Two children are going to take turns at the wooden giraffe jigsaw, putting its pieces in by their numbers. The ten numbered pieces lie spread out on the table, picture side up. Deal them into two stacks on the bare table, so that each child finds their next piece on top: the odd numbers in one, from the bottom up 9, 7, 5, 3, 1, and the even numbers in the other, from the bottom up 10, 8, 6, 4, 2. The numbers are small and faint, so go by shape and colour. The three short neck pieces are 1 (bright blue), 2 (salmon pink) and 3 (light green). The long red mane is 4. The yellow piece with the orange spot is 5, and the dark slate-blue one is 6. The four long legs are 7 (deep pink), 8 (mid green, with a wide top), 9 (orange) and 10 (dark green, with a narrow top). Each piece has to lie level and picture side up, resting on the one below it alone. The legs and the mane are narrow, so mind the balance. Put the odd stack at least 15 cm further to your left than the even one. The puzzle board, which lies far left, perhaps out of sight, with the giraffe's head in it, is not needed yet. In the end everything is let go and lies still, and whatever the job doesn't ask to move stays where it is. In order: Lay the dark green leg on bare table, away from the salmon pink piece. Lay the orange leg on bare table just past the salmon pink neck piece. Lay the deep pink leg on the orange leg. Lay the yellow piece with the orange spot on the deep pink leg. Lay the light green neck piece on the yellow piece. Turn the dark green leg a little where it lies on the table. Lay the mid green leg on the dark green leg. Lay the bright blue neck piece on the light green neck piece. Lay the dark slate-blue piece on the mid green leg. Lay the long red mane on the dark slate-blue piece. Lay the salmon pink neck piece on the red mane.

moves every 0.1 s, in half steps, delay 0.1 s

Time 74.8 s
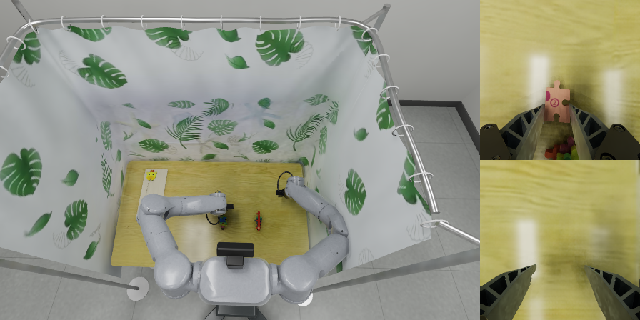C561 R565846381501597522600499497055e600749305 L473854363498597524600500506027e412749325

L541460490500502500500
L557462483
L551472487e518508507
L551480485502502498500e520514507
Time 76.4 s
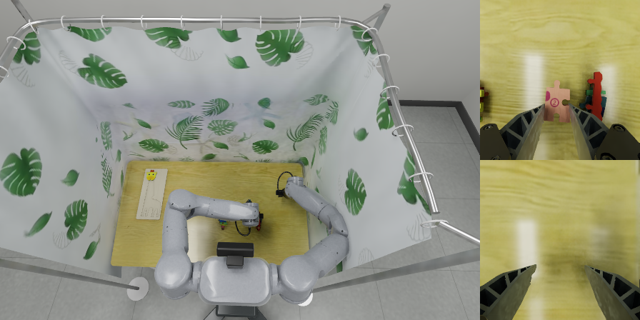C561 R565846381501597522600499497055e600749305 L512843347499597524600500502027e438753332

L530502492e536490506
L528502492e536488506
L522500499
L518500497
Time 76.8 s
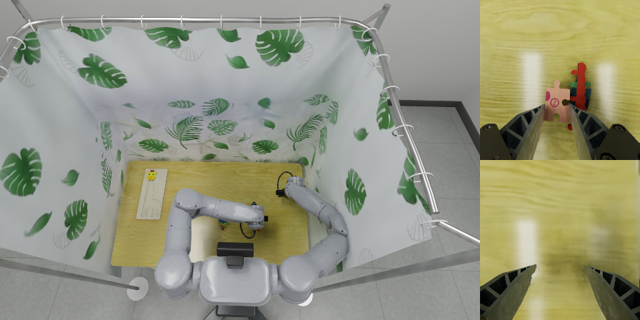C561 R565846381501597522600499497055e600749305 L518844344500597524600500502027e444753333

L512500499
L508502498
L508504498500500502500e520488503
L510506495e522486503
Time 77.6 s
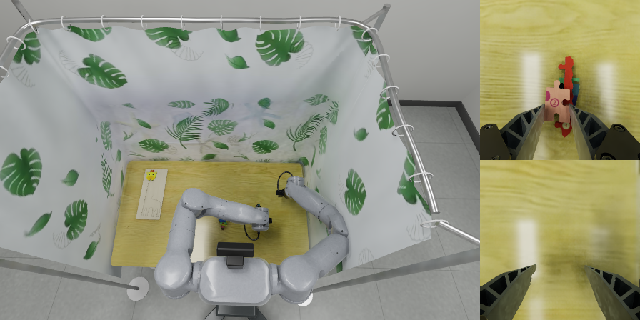C561 R565846381501597522600499497055e600749305 L522845342499597524600500501027e450752333

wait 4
L506502504
L512504505500496500500
L516508503500494500500
L516512501500494500500
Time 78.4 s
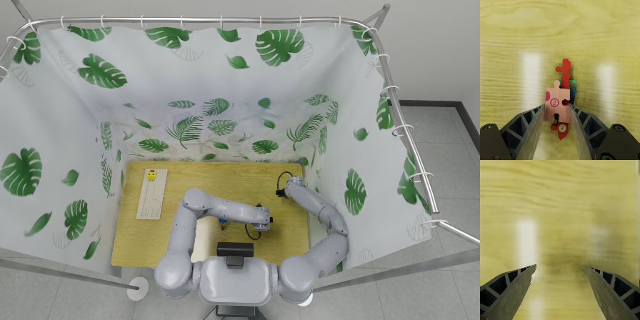C561 R565846381501597522600499497055e600749305 L524846343499597524600500503027e451752333

L510512501
L506512500
L502510500
L500510498e508494500
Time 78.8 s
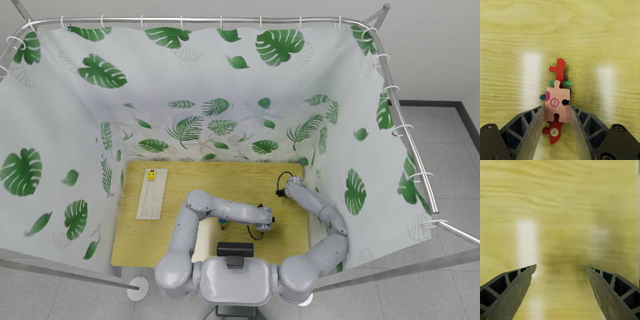C561 R565846381501597522600499497055e600749305 L526848344498597524600500506027e454754332

L500506500500500500515e506492502
L500500504502500500515
L500500502502498500509
hold
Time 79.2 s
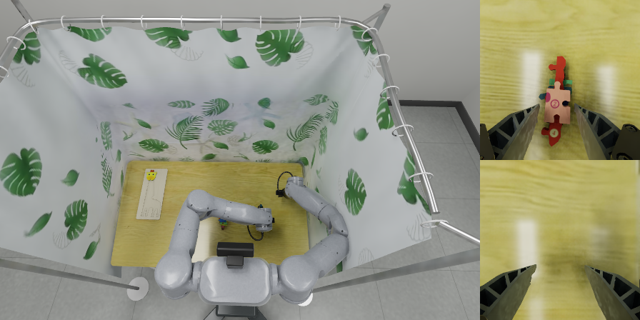C561 R565846381501597522600499497055e600749305 L526849343498597524600500506041e455753332

hold
hold
L500492502
L500484502
L500476498500500500537
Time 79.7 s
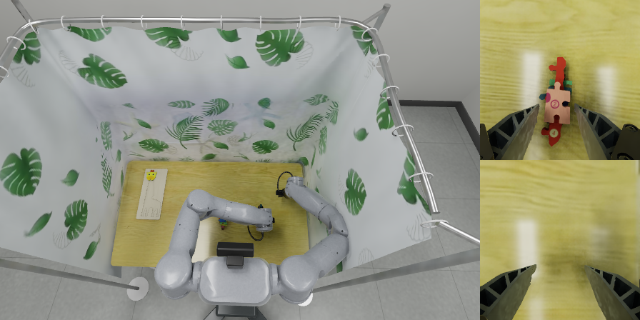C561 R565846381501597522600499497055e600749305 L526848343498597524600500506041e455753332

L498472496500500500537
L500458494500500498523
L501446490500500498505
L500446492
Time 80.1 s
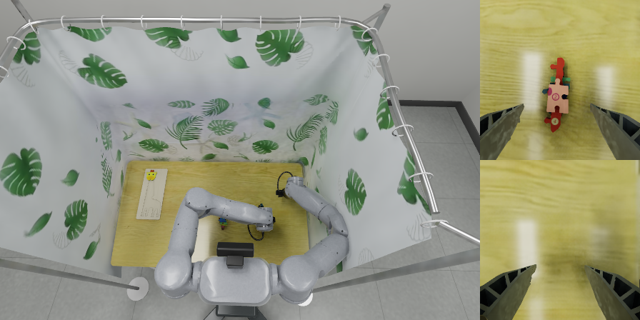C561 R565846381501597522600499497055e600749305 L526841342498597524600500506078e454750333

L500452492
L498464496
L500474500
L500486502
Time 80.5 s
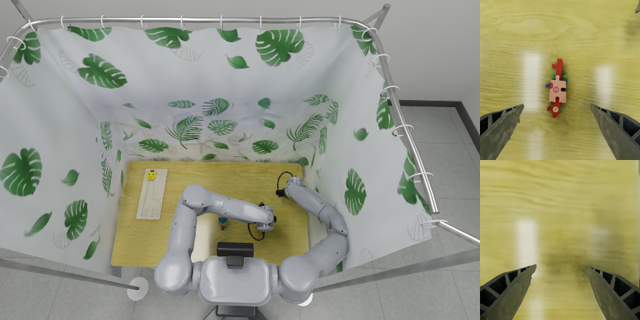C561 R565846381501597522600499497055e600749305 L526833340499597524600500505078e452745334

L500494500
hold
hold
hold
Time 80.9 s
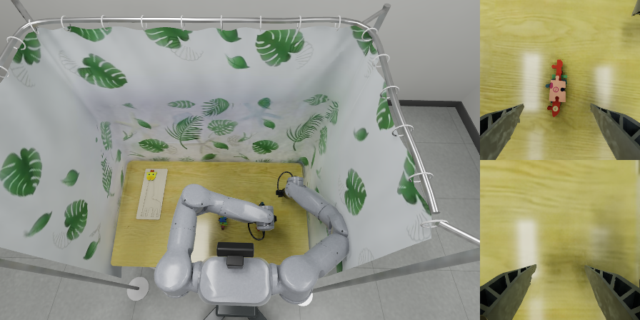C561 R565846381501597522600499497055e600749305 L526832340499597525600500505078e452745335

hold
hold
hold
hold
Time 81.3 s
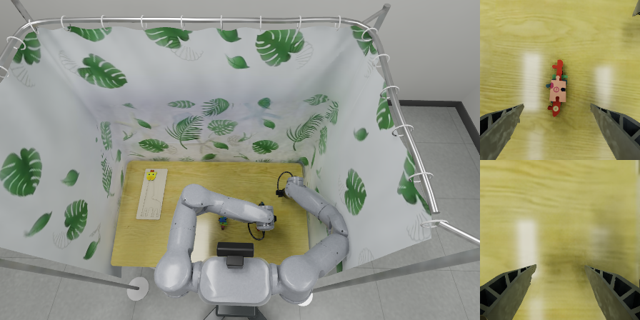C561 R565846381501597522600499497055e600749305 L526832340499597524600500506078e452745335

hold
hold
hold
hold
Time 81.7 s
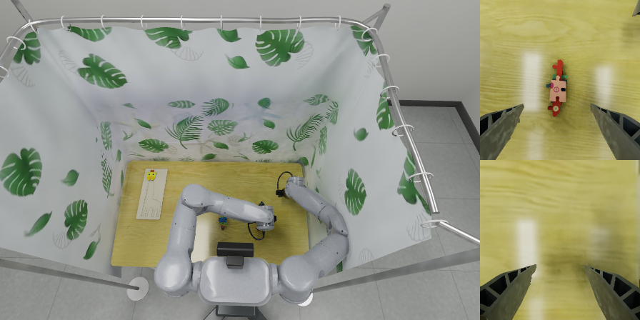C561 R565846381501597522600499497055e600749305 L526832340499597524600500506078e452745335

hold
hold
hold
hold
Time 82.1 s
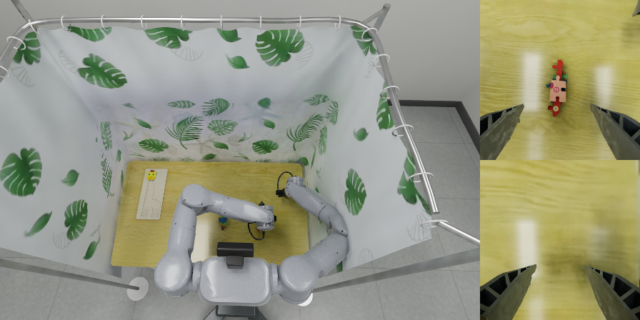C561 R565846381501597522600499497055e600749305 L526832340499597524600500506078e452745335

done
